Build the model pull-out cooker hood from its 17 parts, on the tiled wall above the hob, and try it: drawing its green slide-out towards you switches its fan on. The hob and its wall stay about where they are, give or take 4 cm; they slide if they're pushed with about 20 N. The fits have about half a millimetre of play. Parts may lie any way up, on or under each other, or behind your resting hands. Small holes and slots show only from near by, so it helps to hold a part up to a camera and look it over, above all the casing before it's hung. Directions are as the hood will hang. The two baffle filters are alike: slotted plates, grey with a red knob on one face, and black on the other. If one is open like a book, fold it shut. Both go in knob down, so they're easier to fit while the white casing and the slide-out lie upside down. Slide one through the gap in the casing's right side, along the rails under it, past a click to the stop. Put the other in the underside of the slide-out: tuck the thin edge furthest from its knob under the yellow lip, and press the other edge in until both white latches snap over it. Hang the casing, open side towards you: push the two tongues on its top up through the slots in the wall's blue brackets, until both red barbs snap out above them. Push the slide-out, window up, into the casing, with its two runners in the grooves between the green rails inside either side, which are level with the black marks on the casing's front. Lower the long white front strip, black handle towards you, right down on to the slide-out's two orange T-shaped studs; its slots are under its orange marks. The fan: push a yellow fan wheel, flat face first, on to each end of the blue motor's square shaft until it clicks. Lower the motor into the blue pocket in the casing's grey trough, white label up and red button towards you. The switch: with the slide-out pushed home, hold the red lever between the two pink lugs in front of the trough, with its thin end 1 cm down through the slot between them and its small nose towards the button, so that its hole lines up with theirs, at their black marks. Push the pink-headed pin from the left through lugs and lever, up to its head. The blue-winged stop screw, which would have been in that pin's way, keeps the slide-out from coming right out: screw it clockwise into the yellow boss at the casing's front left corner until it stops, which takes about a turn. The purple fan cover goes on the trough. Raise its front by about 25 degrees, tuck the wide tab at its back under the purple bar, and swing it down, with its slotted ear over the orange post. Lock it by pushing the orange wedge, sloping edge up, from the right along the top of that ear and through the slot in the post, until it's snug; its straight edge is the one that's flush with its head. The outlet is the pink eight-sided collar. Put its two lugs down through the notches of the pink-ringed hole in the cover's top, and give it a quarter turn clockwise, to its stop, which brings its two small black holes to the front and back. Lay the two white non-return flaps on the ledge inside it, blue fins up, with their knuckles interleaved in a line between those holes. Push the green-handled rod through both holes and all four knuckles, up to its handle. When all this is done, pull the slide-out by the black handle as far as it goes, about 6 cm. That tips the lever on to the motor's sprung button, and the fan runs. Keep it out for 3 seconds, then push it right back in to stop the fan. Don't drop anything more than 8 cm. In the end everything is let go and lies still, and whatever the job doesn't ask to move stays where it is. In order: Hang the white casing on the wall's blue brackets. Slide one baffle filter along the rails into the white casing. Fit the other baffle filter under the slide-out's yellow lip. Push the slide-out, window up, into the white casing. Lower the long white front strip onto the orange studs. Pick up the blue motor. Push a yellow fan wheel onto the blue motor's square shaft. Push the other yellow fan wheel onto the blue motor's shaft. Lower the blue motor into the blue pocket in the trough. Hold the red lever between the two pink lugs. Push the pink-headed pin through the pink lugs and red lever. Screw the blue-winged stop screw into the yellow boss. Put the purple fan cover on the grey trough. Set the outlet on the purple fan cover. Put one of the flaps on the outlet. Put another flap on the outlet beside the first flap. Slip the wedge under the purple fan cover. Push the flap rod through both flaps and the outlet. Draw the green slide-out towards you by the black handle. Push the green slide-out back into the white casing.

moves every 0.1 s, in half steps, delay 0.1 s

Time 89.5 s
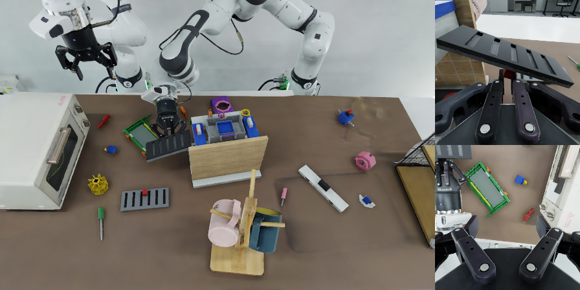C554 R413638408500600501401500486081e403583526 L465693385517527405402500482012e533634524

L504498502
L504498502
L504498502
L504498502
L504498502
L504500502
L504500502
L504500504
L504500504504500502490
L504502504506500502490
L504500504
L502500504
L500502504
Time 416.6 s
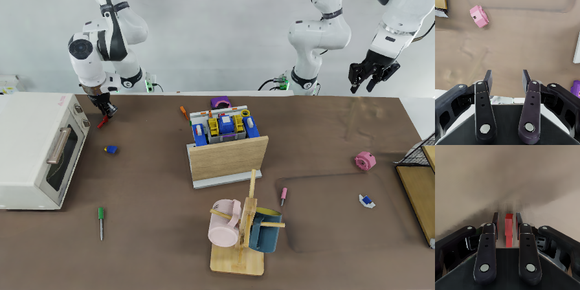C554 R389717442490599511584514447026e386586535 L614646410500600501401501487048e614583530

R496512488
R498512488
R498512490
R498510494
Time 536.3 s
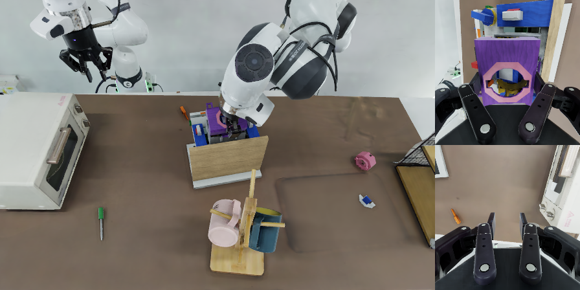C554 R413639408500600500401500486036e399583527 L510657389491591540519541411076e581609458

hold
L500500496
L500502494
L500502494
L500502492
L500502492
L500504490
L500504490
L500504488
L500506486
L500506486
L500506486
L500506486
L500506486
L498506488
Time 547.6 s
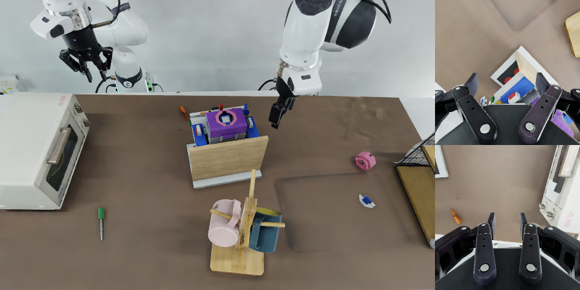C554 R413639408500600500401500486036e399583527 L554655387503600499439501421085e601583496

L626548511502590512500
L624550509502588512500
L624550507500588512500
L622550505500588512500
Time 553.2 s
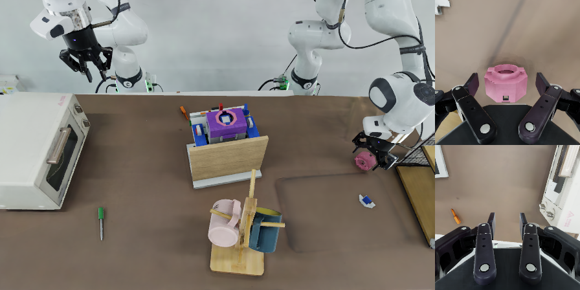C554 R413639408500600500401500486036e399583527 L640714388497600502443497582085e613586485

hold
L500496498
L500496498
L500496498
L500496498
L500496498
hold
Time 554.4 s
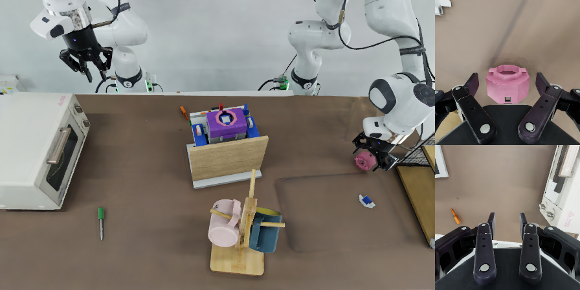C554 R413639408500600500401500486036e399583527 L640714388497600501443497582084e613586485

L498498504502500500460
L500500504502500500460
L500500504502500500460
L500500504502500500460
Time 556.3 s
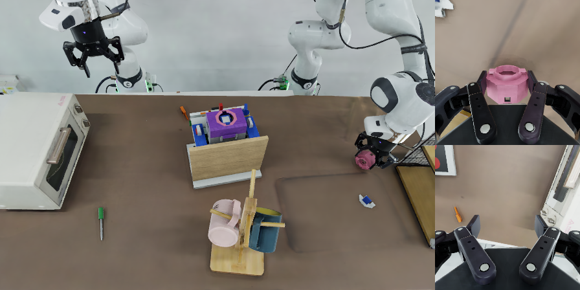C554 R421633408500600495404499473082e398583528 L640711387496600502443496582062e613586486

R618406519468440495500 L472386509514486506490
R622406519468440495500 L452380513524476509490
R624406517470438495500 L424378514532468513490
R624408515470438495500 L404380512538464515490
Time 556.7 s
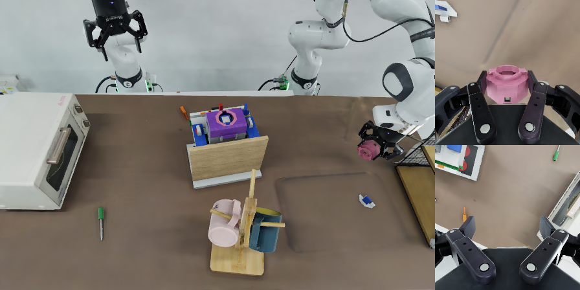C554 R439620410504598481415493447088e396584531 L635696389490599511439486578062e613585490

R624410511472438495500 L388384507540460517490
R626410509472438495500 L382390505542458519490
R628412507472438495500 L382398501544456519490
R634414501472438495500 L382406497548456519490
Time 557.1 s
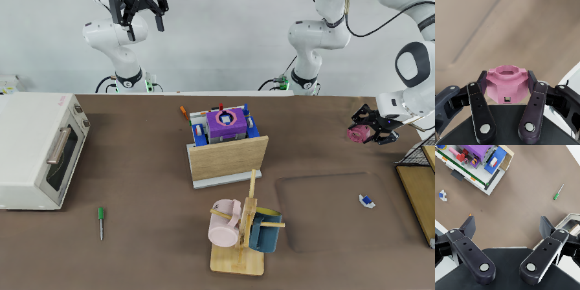C554 R458606412513594469435485425088e395584531 L618677394476593527429464560062e612585490

R638418497472438495500 L382412495550456517490
R640420493472438495500 L382414493550458517490
R640424491474438495500 L380416493550458517490
R640428491474440497500 L380414495550458517490
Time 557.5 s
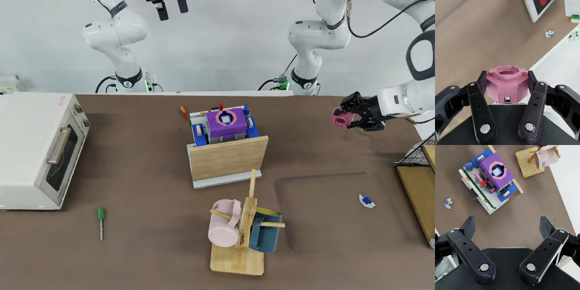C554 R478593413525589461460473412088e396583527 L599661396457580541425443533062e611587484

R634438487476444497500 L380412497550458517490
R628448485476446497500 L380412499550458517490
R612472481480454496500 L380412501550458517490
R599490476484460496500 L378412505552458517490
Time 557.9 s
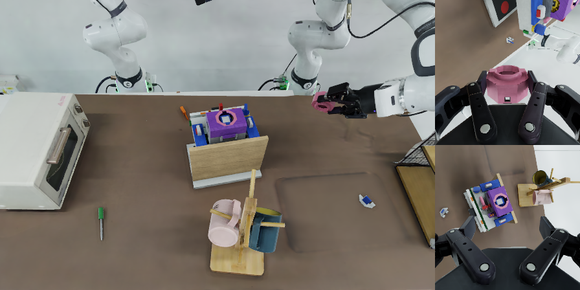C554 R499584412537583459487461409088e399582519 L577645397436561547431428499062e610588480

R573512474488472498500 L376412507552458517490
R555526475492482498500 L374412513554458517490
R534520483496488498500 L372414519554458519490
R518510492496492498500 L371412527554456519490
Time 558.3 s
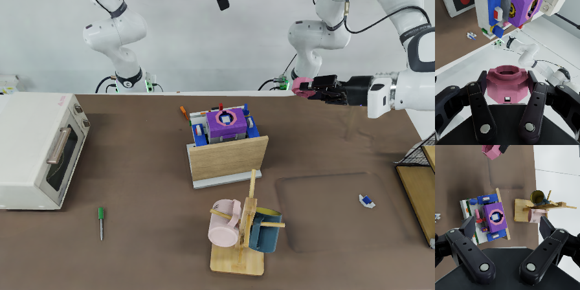C554 R507587409541582460496458410088e402581514 L561632397422543546441424471062e610588481

R508500500496494498500 L369412529552454519490
R506494504496496496500 L369412531554452519490
R504494504496496496500 L371414533554452519490
R504494504496496498500 L375418533554452519490
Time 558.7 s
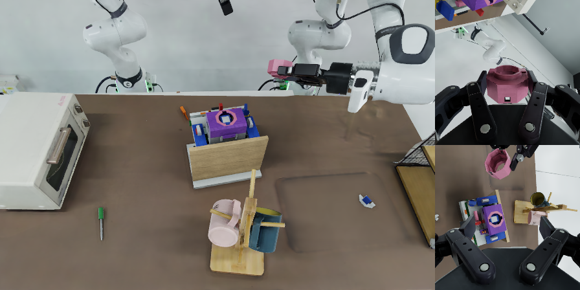C554 R509588408542581460497457410088e403581513 L541617398410521538459428443062e609585489

R500498506 L387430531552454517490
R498500506 L399438530550456517490
R496502504 L417448528544462515490
R494502502 L431456524540466513490
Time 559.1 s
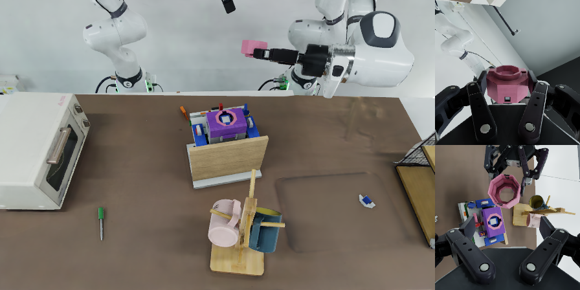C554 R510587408543581460498456410088e403581513 L523605401402504522480440422062e608582502

R492502502 L450468519536472511490
R494502500 L464476513532474509490
R494502500 L480490510524482505490
R496502498 L492498508518488502490
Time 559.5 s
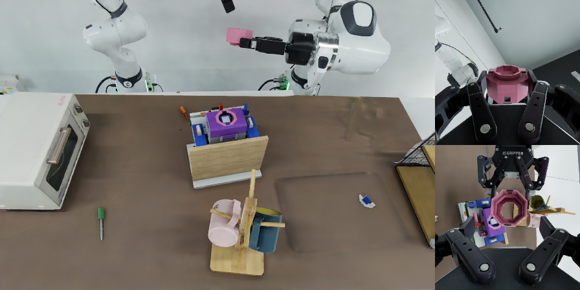C554 R509588409543581459498456410088e402581514 L514598403401495509495451413062e609581510

L500500506514492500490
L500502504512492500490
L500500502510492500490
L500500504510494500490
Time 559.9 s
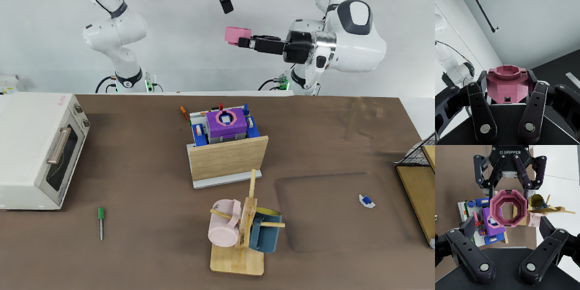C554 R509588408543581459498456410088e402581515 L514599403400494507497453412062e609581512

L500498508508496500490
L502498508
L502498504
hold
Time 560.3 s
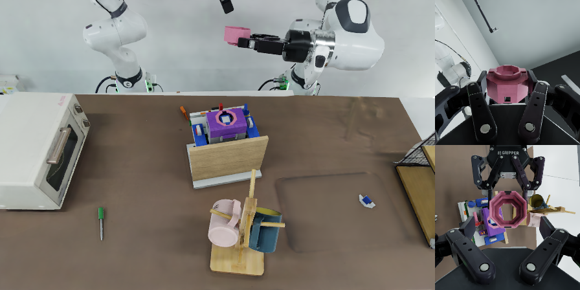C554 R509588408543581459498456410088e402581515 L513599404400494505498456410062e610581514

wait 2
L498500496
hold
R508510494502500498500
R514522488
R518530484
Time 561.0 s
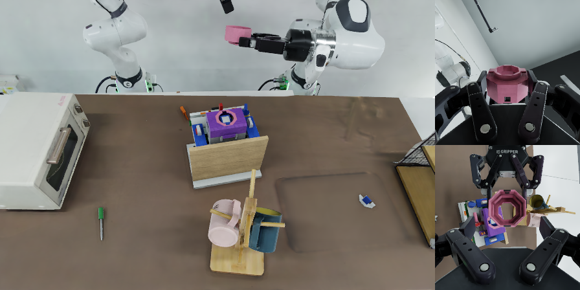C554 R509588408543580459498456410088e402581514 L514599404400494505498457410062e610581515

R522536483
R522534485
R522532485
R518528484
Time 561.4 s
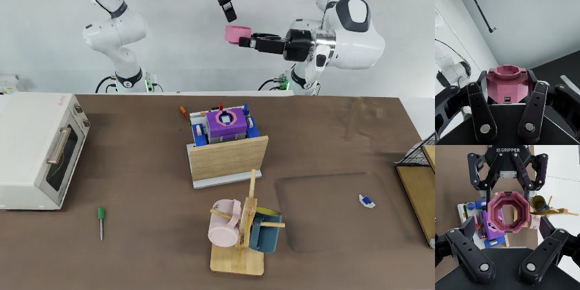C554 R512593406544580460498456410088e403581514 L514599404400494505498457410062e610581515

R516524486
R512516488
R510510492
R508506494 L498502496
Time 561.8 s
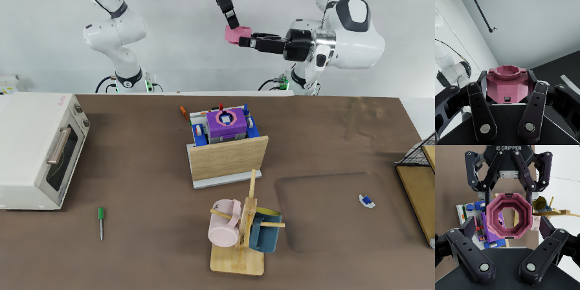C554 R513595405544580460498457410088e403581513 L514598404400494505498457410062e610581515

R508504496 L498502496
R508504496 L498502498
R508504496
R506502494
R504500496
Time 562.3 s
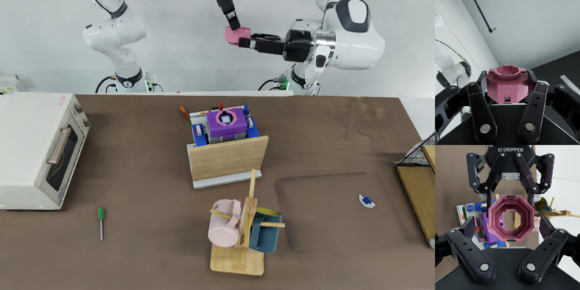C554 R513596405544581460498457410088e404581513 L513599403400494505498457410062e610581514

R502498496
R500496498
R500494498
R500496498
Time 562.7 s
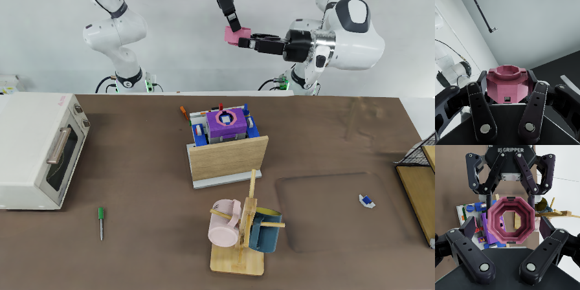C554 R514596405544580460498457410088e404581512 L513599403400494505498457410062e610581514

hold
hold
hold
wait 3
R498500502500500502460
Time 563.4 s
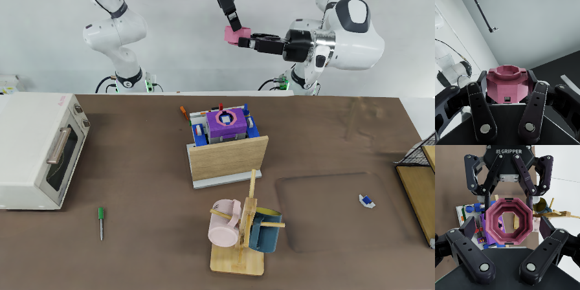C554 R514596404544580460497457410088e404581512 L513598403400494505498457410062e610581514

R498500502500500502460
R498500502502500502460
R498500502502500502460
R500502504502498502460
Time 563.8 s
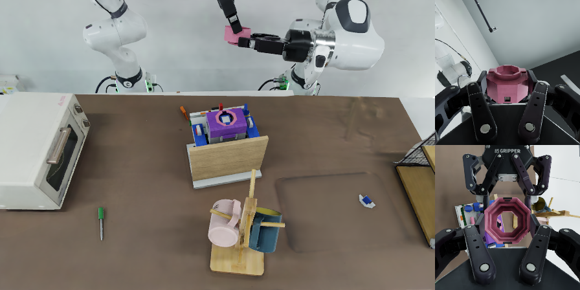C554 R514596404544580460498456410062e404581512 L513598404400494505498457410062e610581514

R500504504502498500460
R500504504502498500460
R500504504
R500504504
R500504504
R500504504
R500504504
R500504504
R500504504
R500504504
R500502504
R500502504
R500502504
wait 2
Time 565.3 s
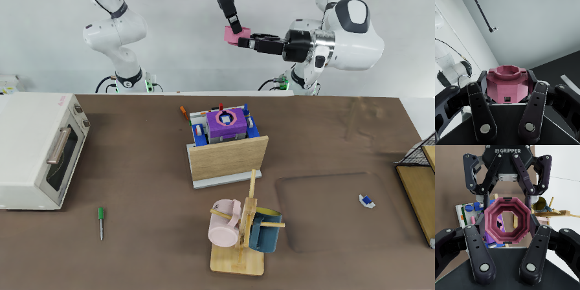C554 R514596404543581460498457410062e404581512 L513599404400494505498457410062e610581514

hold
hold
hold
hold
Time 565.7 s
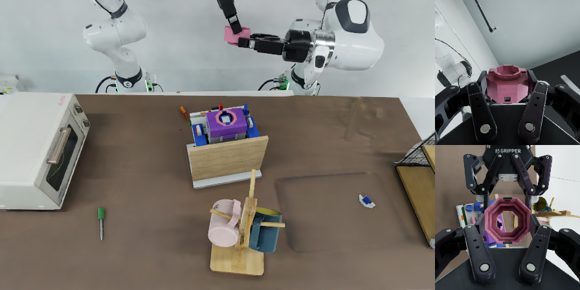C554 R514596404544581460498457410062e404581511 L513599404400494505498457410062e610581514

hold
L502500498498498498514
L502500498498498498509
L502500498498498498509
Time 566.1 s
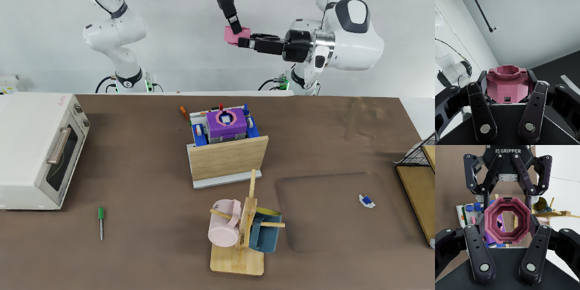C554 R514596405544581461498457410062e404581511 L513599404400494505498457410065e610581514

hold
R500496496
R500496496
R500496496
R500496496
R500496496
R500496496
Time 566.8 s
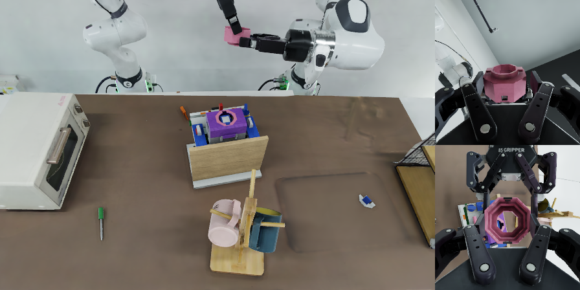C554 R514596405544581462499458409062e404581511 L513598404400494505498455411071e610581514

hold
hold
hold
hold
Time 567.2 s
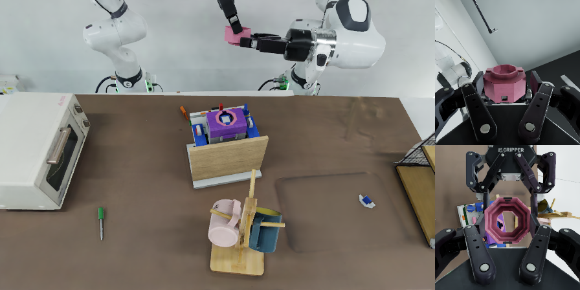C554 R514596405544581461499457410062e404581511 L514598403400494504499456410071e610581514

hold
hold
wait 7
R498498500 L510502502
R500498500 L520502500
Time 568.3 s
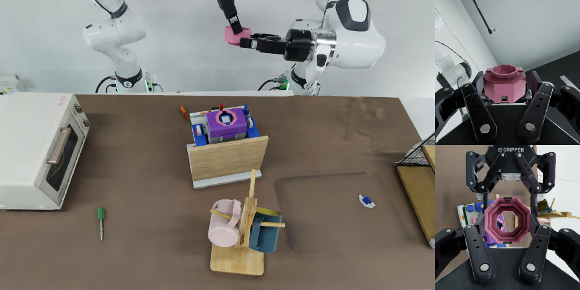C554 R514596405544581461499457410062e404581511 L514598403400495504499456410071e610581514

L538502501
L552500501
R498500502 L576500504500502500500
R498502502502498500490 L596500508498504500500
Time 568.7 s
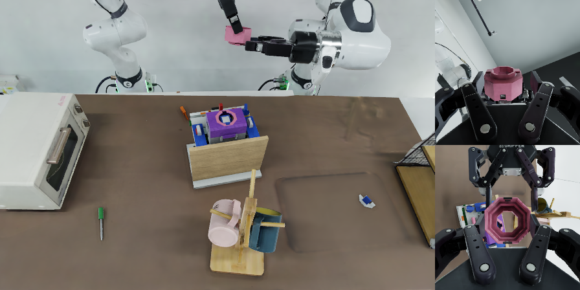C554 R514596405544581461498457410062e404581512 L518600401400496503499456410071e610581515

R494516496508494500490 L612510517492512488500
R492532492514492500490 L620520523487518478500
R488560484526486499490 L627532525479524464500
R491580478534480497490 L630540521471530455500
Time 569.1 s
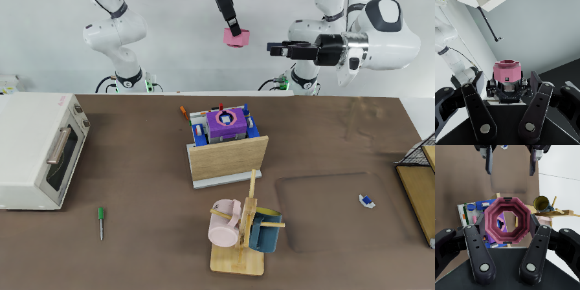C554 R513598405543582463499459409062e404581511 L535604402400506506492453412071e612581515

R491604468540474495490 L632548517465534447500
R495618458542470493490 L630558511463538445500
R499628454542470493490 L628568505463540441500
R501628452542472493490 L628574501463544439500
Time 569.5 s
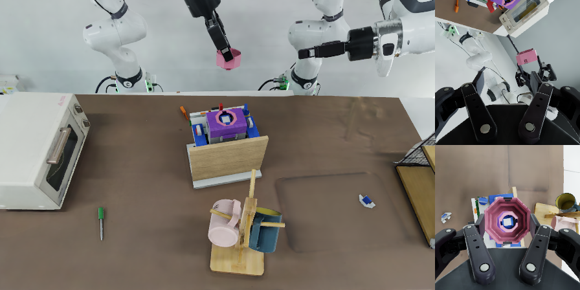C554 R509614401546587482506477403062e405581506 L557612406408537515466446423071e613581514

R507620454538474493490 L628578501465546437500
R511608456532476491490 L628576503465546437500
R519590458524480491490 L628576505465546435500
R523576461518484490490 L628576511465546435500
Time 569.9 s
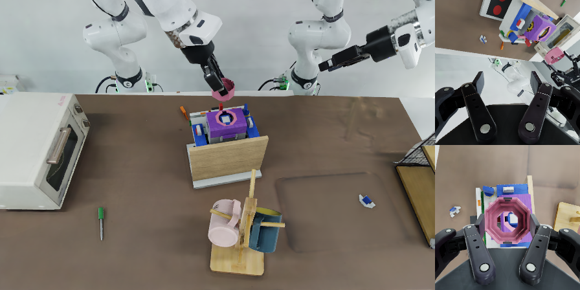C554 R506635395547588502515494401062e409583495 L578624407432570519435452442071e613581512

R525558465512486490490 L618572511467546437500
R527546469508488490490 L610568515467544439500
R525522475504490490490 L596562522469540445500
R524506481502492490490 L585562528471538449500
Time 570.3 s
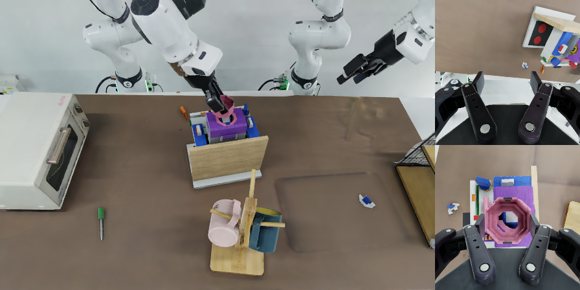C554 R506646391546588508518500402062e412585488 L598635406465593515411472463071e612581514

R522494483500494488490 L571558534475534457500
R522488485500494488490 L563554535479530462500
R522490487500494488490 L547546535483526470500
R520490486500494490490 L537538533487524474500
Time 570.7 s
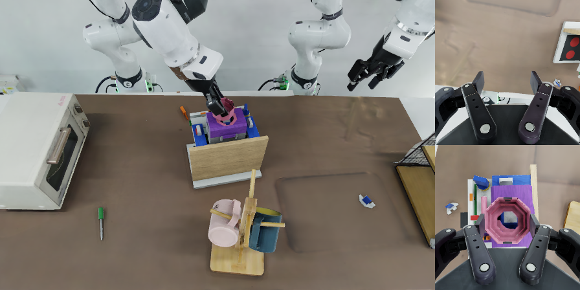C554 R507647390546588509518500402062e412585487 L610641407490599504403492477071e612582523

R516494486500494492490 L519528528492520484500
R512500488502496494490 L509522524498514492500
R508502492 L504516520502512496500
R504502498 L504514516504510498500
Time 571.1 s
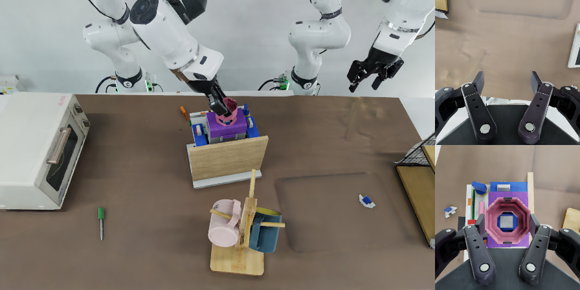C554 R509646389550586510521499402062e413586485 L613644408499600498402499483071e612583529

L502514514504510498500
R498496506 L502514514504510498500
R498496510 L500512514504508500500
R498498510 L500506510
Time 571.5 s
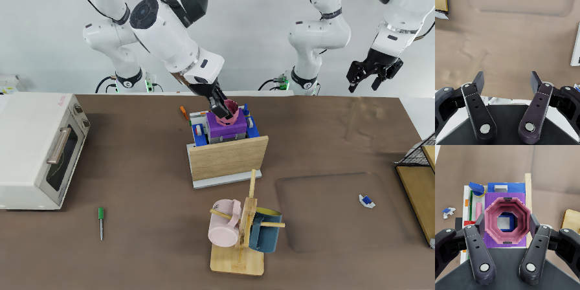C554 R510646388550586510521499402062e413586484 L614645409500600499401500485071e612583529

R498498508 L500502508
R496500506 L500498506
R496498504 L500496504
R496498504 L500498504
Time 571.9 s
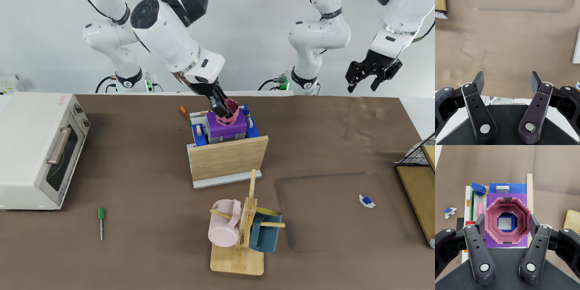C554 R510646388550586511521500402062e413586484 L614646410500600500401500487071e612583530

R496498504
R496498504
R496500502
R496500502
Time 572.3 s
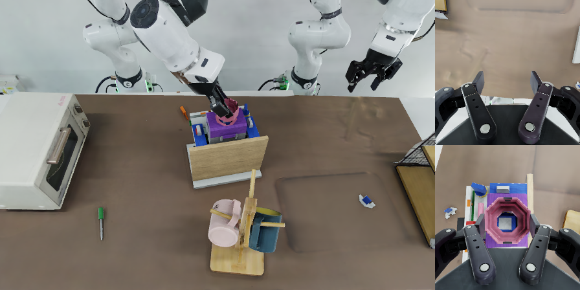C554 R510646389550586511522500402062e413586484 L614645410500600500401500487071e612583530

R498502502
R498502502
R498504502
R498504502
R498506502500502494490
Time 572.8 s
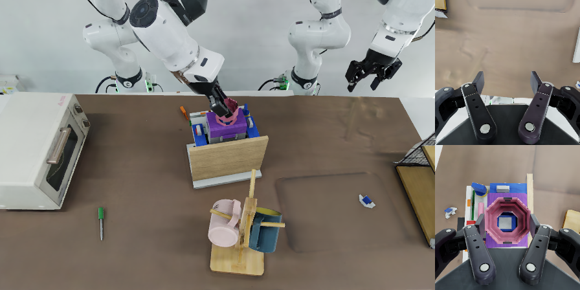C554 R509646389550586511521500402062e413586484 L614646411500600500401500487071e612583530

R498506502502502488490
R498508500502500482490
R496510494501500478490
R496510492499500478490
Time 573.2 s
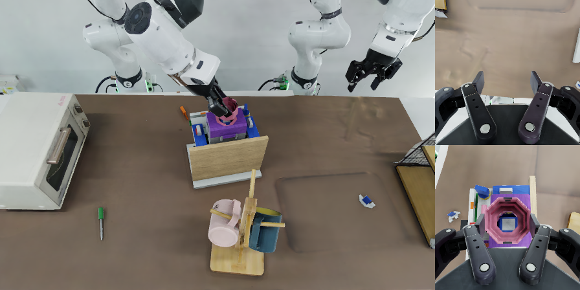C554 R509646390555583514521502402062e412586485 L614646411500600500401500487071e612583530

R496512492499500478490
R498508492496500484490
R500504492496500490490
R502500492494500496490
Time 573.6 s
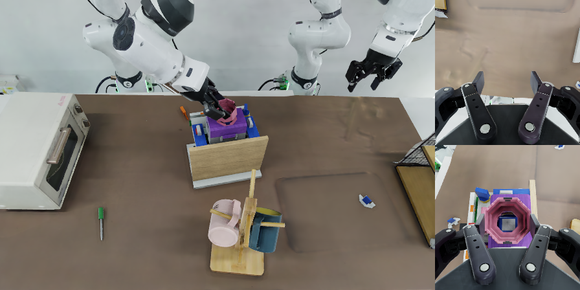C554 R508648390562577515521502402062e411585485 L614646411500600500401500487071e612583530

R504498492494500498490
R506498492494500498490
R506500492494500498490
R506502494
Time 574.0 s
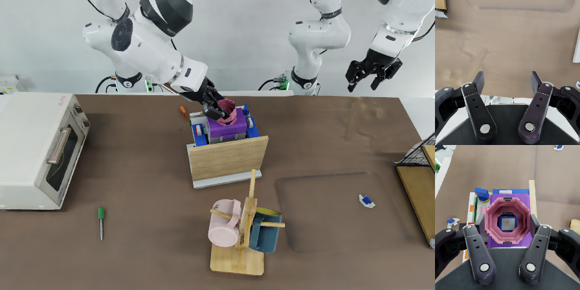C554 R508648389563576515521501402062e411585486 L614646411500600500401500487071e612583530

R504502498
R504502500
hold
hold
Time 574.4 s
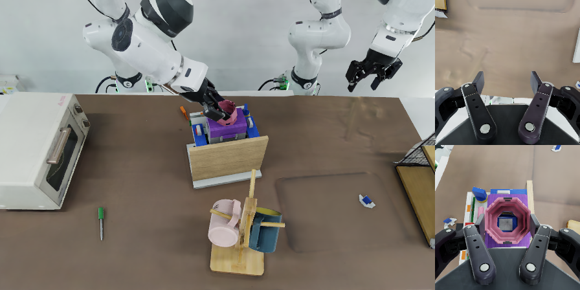C554 R509648389563576513521500402062e411585486 L614646411500600500401500487071e612583530

hold
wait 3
R498502498
R498506500
R498508500
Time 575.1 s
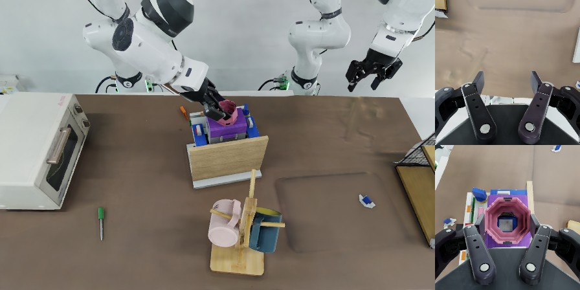C554 R509648389563576513521500402062e411585486 L614645411500600500401500487071e612583530

R500510500
R500510500
R500510500
R500508498
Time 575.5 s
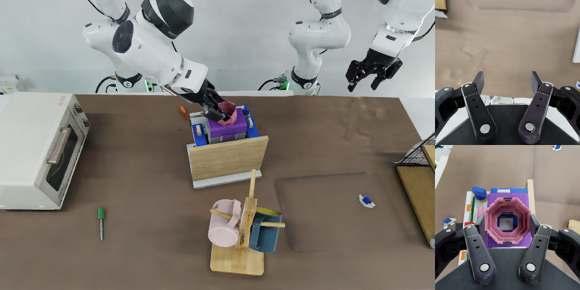C554 R509649389563576513521500402062e411585486 L614645411500600500401500487071e612583530

R500504498
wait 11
R500500500
R500498500
R498500498
R496500498
R494502498
R492502498
R494502498500500506490
R498502500498500512490
R500502500498500520490
R502504500495500526490
